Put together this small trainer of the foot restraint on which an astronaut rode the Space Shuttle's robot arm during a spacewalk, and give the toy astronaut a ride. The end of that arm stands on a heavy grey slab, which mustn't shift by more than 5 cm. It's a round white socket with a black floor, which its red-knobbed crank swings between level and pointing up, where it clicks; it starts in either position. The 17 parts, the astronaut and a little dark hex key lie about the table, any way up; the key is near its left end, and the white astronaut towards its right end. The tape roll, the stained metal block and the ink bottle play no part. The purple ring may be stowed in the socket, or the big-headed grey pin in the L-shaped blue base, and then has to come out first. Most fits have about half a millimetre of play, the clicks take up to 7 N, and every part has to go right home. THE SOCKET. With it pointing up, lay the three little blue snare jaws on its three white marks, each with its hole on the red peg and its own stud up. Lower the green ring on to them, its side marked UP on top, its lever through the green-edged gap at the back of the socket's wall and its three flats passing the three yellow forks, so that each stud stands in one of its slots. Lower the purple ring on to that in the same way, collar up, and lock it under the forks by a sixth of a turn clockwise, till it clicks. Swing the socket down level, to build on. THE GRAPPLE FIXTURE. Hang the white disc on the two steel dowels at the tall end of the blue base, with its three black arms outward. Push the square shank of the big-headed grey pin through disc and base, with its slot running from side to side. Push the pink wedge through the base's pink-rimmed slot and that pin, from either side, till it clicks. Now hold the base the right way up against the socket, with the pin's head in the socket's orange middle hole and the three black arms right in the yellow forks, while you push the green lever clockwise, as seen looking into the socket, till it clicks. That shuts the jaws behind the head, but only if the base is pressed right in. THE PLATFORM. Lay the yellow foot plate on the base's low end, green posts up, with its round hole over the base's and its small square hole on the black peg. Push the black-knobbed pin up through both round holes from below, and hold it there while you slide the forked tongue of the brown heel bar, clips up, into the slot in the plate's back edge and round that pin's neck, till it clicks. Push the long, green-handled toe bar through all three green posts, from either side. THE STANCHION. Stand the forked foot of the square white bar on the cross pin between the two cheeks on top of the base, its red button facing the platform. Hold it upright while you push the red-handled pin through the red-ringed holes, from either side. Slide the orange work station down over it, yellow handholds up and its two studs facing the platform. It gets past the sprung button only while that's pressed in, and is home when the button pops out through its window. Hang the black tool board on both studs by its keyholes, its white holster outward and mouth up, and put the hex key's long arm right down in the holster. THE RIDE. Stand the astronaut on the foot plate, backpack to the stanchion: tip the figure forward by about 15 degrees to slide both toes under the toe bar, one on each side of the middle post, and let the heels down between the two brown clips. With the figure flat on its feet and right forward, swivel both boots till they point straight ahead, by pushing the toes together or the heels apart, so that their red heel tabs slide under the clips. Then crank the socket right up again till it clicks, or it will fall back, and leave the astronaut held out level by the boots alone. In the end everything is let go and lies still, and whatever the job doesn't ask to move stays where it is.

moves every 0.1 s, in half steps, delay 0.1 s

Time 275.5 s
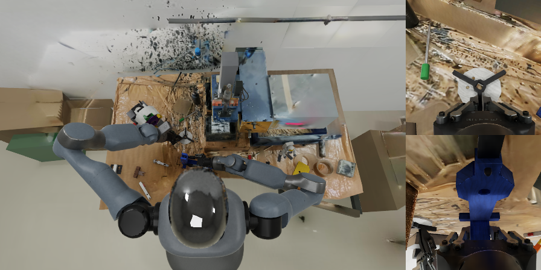C569 R475813330414548518479501402034e618749281 L470818365545586523550498413008e388684313

hold
hold
hold
L495458492494496498493
L493414485488494497493
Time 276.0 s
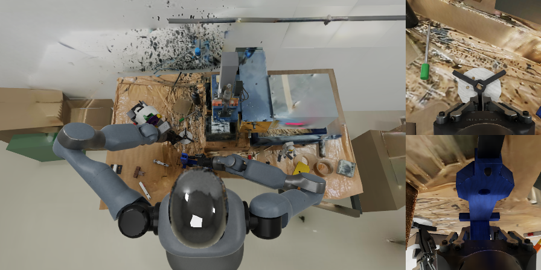C569 R475813330414548518479501402034e618749281 L469816363544587521551495414008e387681310

L496396480483490493493
L493408466475486492493
L491424459471484492493
L491432463473482490493
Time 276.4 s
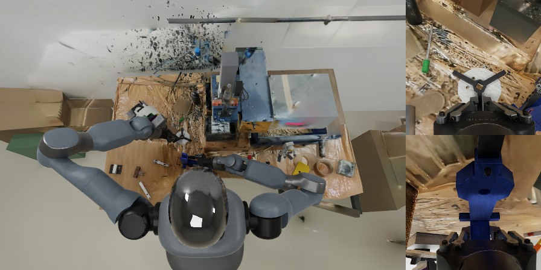C569 R475813330414548518479501402034e618749281 L467799358546588511557480420008e382674302

L493440462473482490493
L493444462471482490493e498462472
L497448466473482488493e506456479
L492452469475482488493
